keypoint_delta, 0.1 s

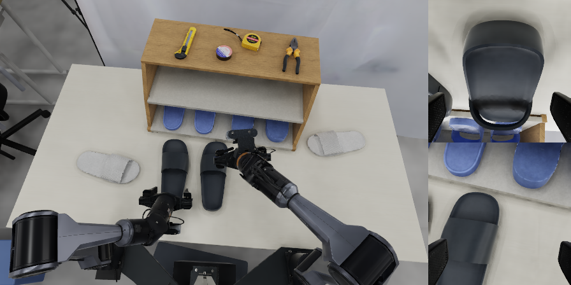R 94 729 295, -7 85 53, 100 3 9, 99. L -121 835 199, 7 78 62, -100 5 5, 98. Camera 893, 3 91 42, 100 -3 0

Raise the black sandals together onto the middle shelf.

R477520481505506500514500491 L501506491493493507502495508
